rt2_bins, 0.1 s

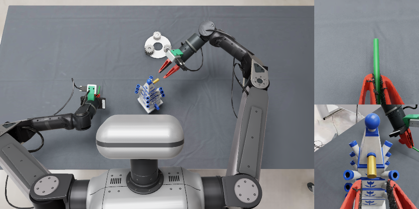R 454 -71 245, -53 73 -44, 81 59 0, 25. L 430 237 52, 69 -7 -72, -10 -99 0, 5. Camera 30 -19 1142, 31 -2 -95, -3 -100 1

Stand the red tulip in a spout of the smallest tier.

0 128 128 128 128 128 128 187 128 128 129 128 128 128 255
